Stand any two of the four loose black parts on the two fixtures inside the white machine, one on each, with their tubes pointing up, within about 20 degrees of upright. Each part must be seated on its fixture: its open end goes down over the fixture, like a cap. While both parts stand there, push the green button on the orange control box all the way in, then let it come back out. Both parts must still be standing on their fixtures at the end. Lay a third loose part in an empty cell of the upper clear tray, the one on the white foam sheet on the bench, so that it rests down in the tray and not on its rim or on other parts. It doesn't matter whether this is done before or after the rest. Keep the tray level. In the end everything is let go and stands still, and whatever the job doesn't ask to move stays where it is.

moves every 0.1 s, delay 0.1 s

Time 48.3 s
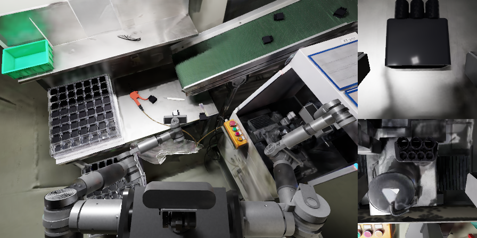C564 R669743354523597508534499406074e614732319 L491812409499581558600500503070e430741314

L499506503
L501507504e508498498
L500504502500499500460e507499498
L501501499499499500460
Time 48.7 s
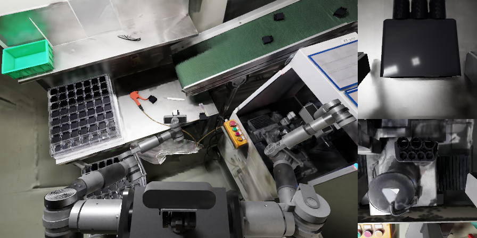C564 R669743354523597508534499406074e614732319 L491814411499581558600500503051e431740314

L501500500500500500460
L500500501500500500460
L500501500500500500460
L500500500500500500460
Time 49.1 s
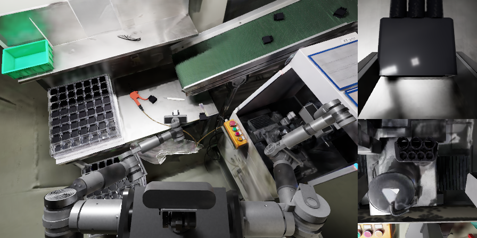C564 R669743354523597508534499406074e614732319 L491814411498581558600500503050e432740314

L500491498
L500482496
L500476495
L500472495
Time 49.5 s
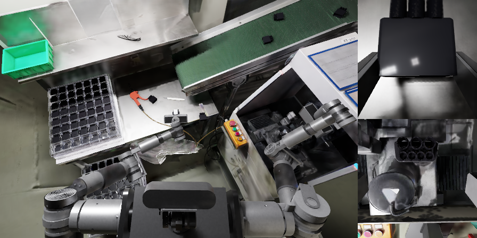C564 R669743354523597508534499406074e614732319 L491807409498582558600500504050e431740314

L501473496
L501478497
L501488499
L501496500
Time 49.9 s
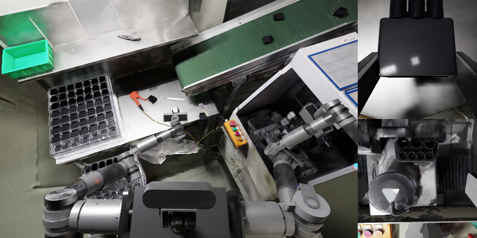C564 R669743354523597508534499406074e614732319 L491799408498582558600499504050e429741314

hold
hold
L501499500e498500501
L503496502500503499490e495498503
L506490504499506497490e491497507
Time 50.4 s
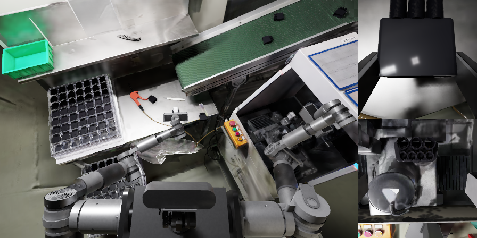C564 R669743354523597508534499406074e614732319 L492798408500582557600499502050e428740315

L509484506498508495490e487494511
L512477508499511494490e483490514
L515471508499513493490e479488517
L517465506500515492490e477485519
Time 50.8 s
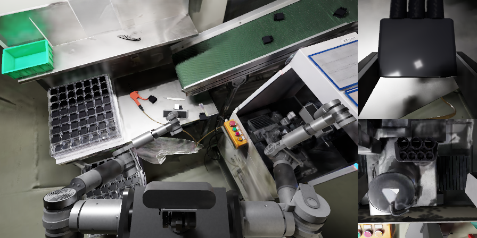C564 R669743354523597508534499406074e614732319 L498790409517583553598489486050e422737320

L519458502501517491490e474483520
L520453497501519491490e473480520
L521446493502520491490e472476521
L520443486503521491490e471474520
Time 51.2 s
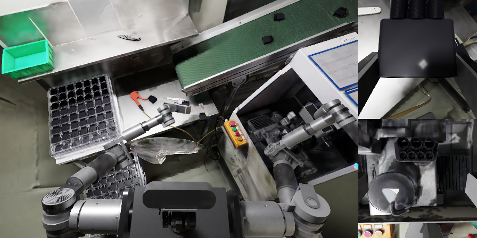C564 R669743354523597508534499406074e614732319 L509771407543579545588476458050e411729328

L518439481504522490490e469473518
L515438475504522490490e469472517
L512440471505521491490e471471515
L510442466505520491490e472471512
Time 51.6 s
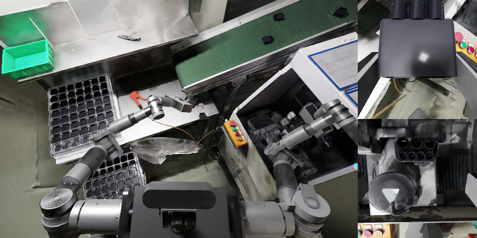C564 R669743354523597508534499406074e614732319 L517745395567568529564467430050e399718335

L506446464505518492490e474472510
L503449463505517493490e476473508
L501455464504515494490e479476506
L499463469503512495490e482479504
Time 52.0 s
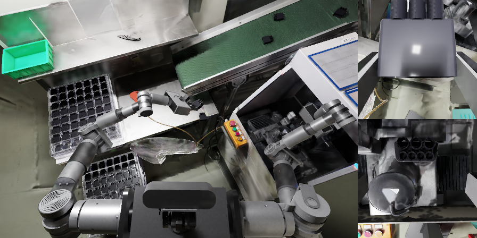C564 R669743354523597508534499406074e614732319 L520723378581558513539466415050e389708339

L498471474503510496490e485483503
L498478480503508496490e488487502
L498488489501504498490e493493501
L498497497e497497500
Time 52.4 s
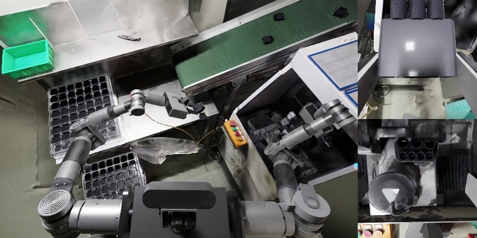C564 R669743354523597508534499406074e614732319 L520714369585553505526467410050e384702340

hold
hold
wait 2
R497501503500498501500e499500500
R489505511500491503500e497499501
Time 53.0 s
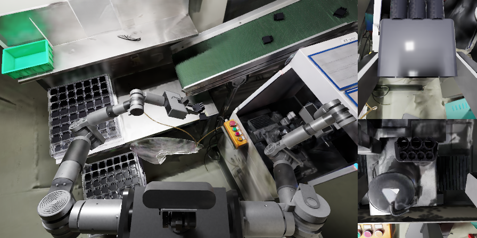C564 R668743354523597508535500406074e613732320 L519714369585553505526467410050e384702340

R477509522500483506500e493498503
R462512531500475510500e490496505
R449514537501469513500e487495506
R437513541503463515500e484495506
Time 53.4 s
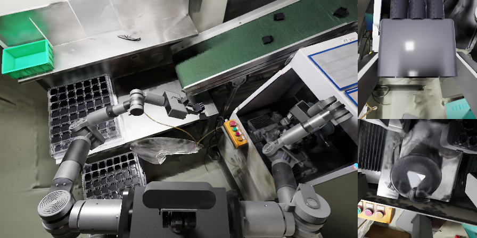C564 R654747367506599515566507425074e610731321 L519714369585553505526467410050e384702340

R424510540506458517500e482494507
R412505537508456519500e479493507
R404498531510454521500e478492507
R399490523514452523500e478491507
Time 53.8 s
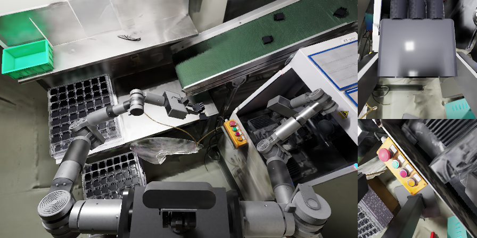C564 R618750384466593517592536485074e602728324 L519714369585553505526467410050e384702340

R395481515517452525500e477491506
R399473505518456526500e477490506
R406465496520459528500e477490505
R414459489521462529500e478490504
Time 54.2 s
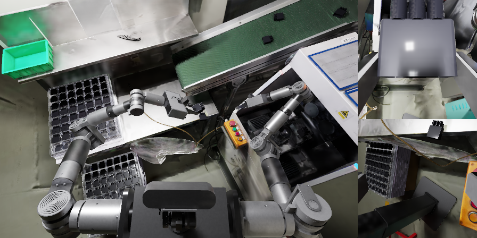C564 R575738387426567503557560556074e593724327 L519714369585553505526467410050e384702340

R425457484520466528500e479490504
R437457481519471528500e481491503
R448457479518475527500e482492502
R460463480515481523500e485493501
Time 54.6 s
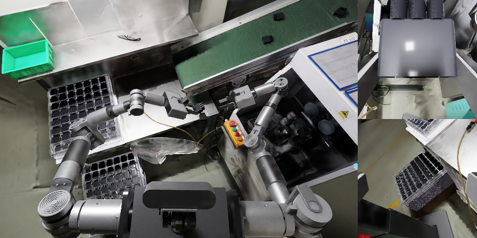C564 R547720380408534480499549587074e585720328 L519714369585553505526467410050e384702340

R471469484511486519500e488495501
R481477488508490515500e492495501
R490487493504494508500e495497501
R496496497501498503500e498499500
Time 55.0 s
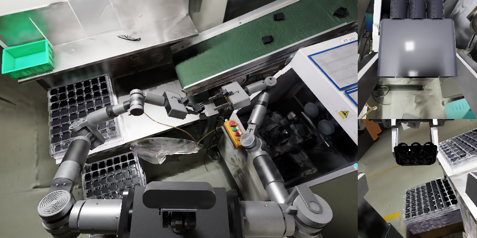C564 R538710375407517468475534591074e581718328 L519714369585553505526467410050e384702340

hold
hold
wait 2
R484503497e489503496
R456509489e468510486
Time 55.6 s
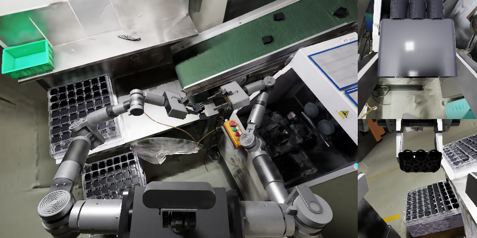C564 R535709374407516468474533591074e578719327 L519714369585553505526467410050e384702340

R449510485499499501500e463512482
R473505490e481506490
R493501496
hold
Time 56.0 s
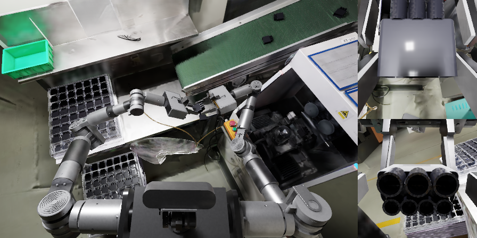C564 R522712370407514467473533590074e570722323 L519714369585553505526467410050e384702340

hold
hold
R500500500500500500460
R500500500500500500460
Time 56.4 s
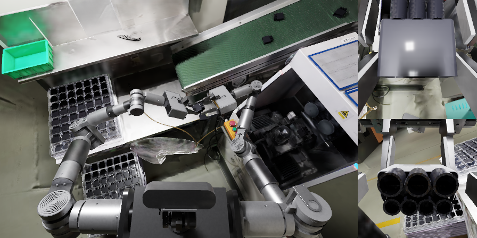C564 R522712370407514467473533590054e570722323 L519714369585553505526467410050e384702340

R500500500500500500460
R500500500500500500460
R500500500500500500460
R500500500500500500460
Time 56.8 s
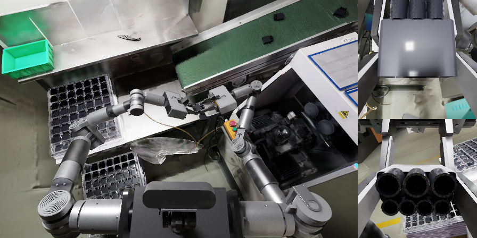C564 R522712371407514467473533590050e570722323 L519713369585553505526467409050e384702340

L500500500500500500532
L500500500500500500532
L500500500500500500524
hold
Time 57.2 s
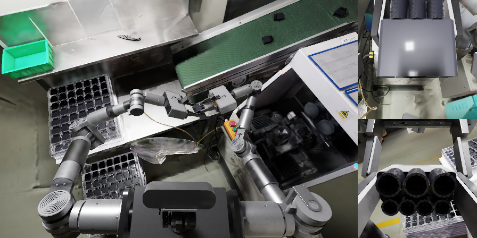C564 R522712371407514467473533590050e570722323 L519713369585553505526467409080e382701340

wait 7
L486491500e488496498
L459475499e466487494
L453470499e460484493
L475485502e479491496
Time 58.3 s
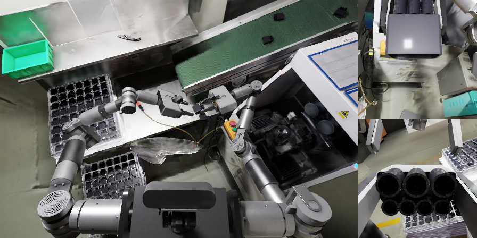C564 R522712371407514467473533590050e570722323 L507706368585553505526466410080e377699339

L493497503
hold
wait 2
R501502501499501499490e501500500
R505506504497502495490e503500501
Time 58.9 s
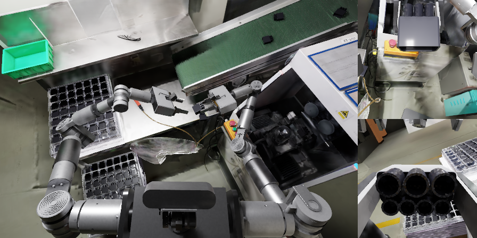C564 R522712371407515467473534590050e570722323 L506705369585553505527467410080e372697338

R510512508494504491490e507500502
R516518513491508487490e510501503
R522523516488511483490e513502503
R529527518486513480490e516502504
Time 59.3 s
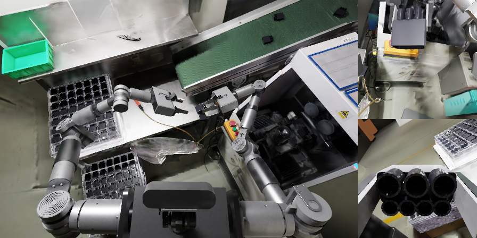C564 R528720375408528474491550586050e574722324 L506705369585553505527467410080e372697338

R537531521484516477490e519501505
R546533523482521475490e521501505
R553532523481524475490e523501505
R561532522481527475490e525501505
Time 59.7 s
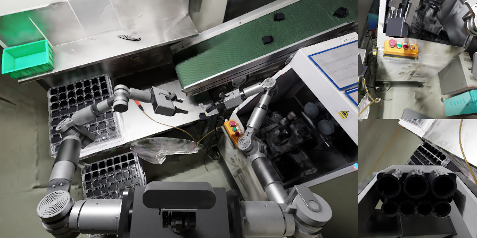C564 R547734384418555488536568564050e582723326 L506705369585553505527467410080e372697338

R571531521481530474490e526500504
R577527518482533475490e527500504
R581521515483536476490e528500503
R585517510484537477490e528499502
